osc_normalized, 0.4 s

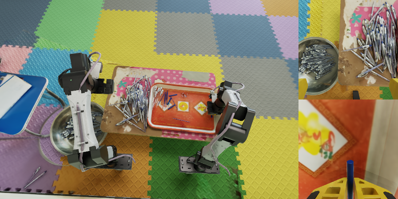R 291 -324 36, 2 0 -100, -2 -100 0, 6. L 274 274 317, 48 -1 -88, -1 -100 1, 94. Camera -132 35 984, 46 1 -89, 4 -100 1

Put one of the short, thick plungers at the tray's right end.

[-0.010, -0.023, -0.040, -0.002, -0.001, -0.022, 1.00, 0.000, 0.000, 0.000, 0.000, 0.000, 0.000, -1.00]
